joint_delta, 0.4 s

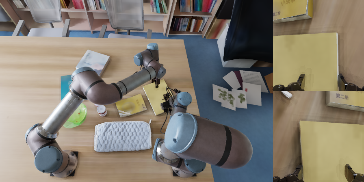R joints 72 -93 153 -165 -77 54, 383 -286 28, 31 12 -94, 89 32 33, 83. L joints 42 -30 44 -94 -113 25, 558 -218 26, -40 -15 -90, 85 31 -43, 66. Camera -88 -49 1037, 50 -2 -86, 0 -100 2

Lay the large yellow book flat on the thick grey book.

R528448464580494527499 L506483487534500508499
